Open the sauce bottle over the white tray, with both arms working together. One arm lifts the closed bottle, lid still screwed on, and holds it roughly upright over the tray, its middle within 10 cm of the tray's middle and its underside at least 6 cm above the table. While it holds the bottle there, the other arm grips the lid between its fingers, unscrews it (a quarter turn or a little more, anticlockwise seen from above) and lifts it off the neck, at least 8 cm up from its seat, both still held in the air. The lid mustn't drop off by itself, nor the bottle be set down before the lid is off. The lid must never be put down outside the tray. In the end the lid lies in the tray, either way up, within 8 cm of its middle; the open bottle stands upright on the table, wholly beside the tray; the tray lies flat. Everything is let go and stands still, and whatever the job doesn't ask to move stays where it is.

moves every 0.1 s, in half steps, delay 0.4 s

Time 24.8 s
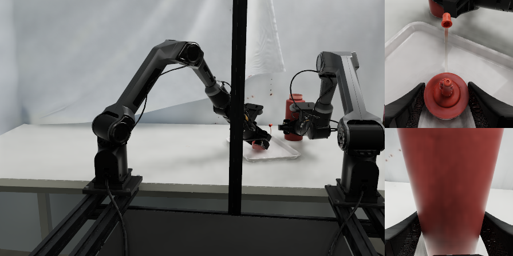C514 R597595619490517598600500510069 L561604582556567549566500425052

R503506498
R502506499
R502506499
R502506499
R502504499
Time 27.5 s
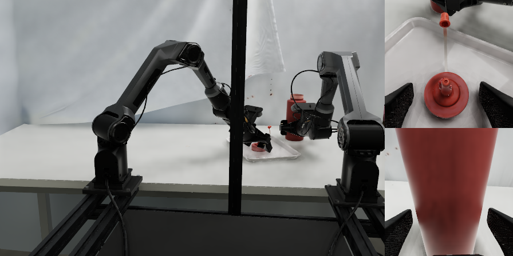C514 R598596617491518598600501509099 L560605581556567549566500425083

R507414440 L473416479
R506430448 L478430483
R505458469 L485458490
R503478485 L490480494
R500490493 L492494498
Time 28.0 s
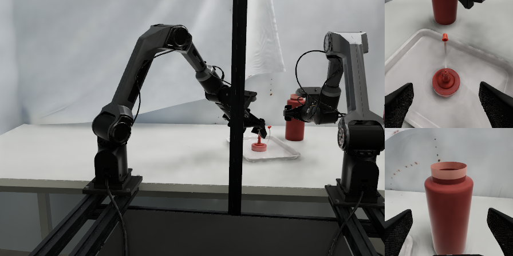C514 R599578607492516598600500508099 L554590576556567549566500425083

R500494496 L492498498
R498492497 L495496499
R499492498 L496494500
R499494498 L496496500
L497498499
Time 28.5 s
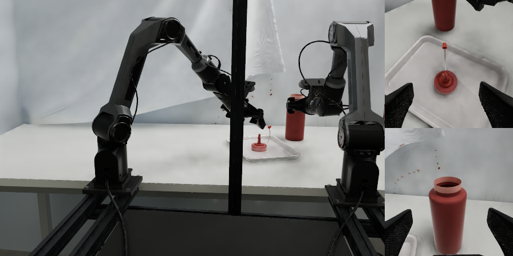C514 R600572602493516598600500507099 L552583574556567549566500424083

hold
hold
hold
hold
hold
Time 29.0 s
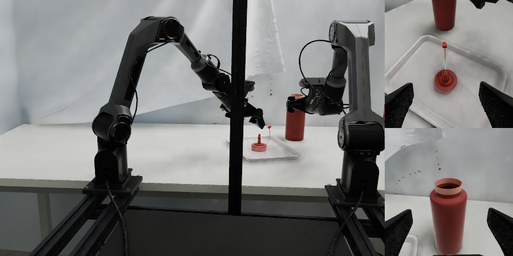C514 R600571602492516598600500508099 L552583574556567549566500424083

hold
hold
hold
hold
hold
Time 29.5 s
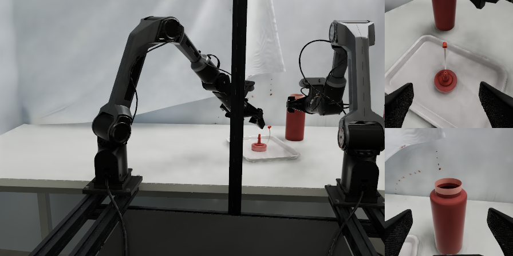C514 R600571602492516598600500508099 L552583574556567549566500424083

hold
hold
hold
hold
hold
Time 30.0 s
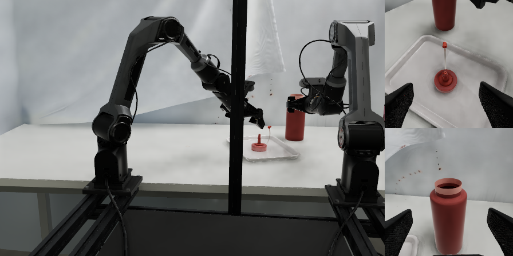C514 R600571602492516598600500508099 L552583574556567549566500424083

done
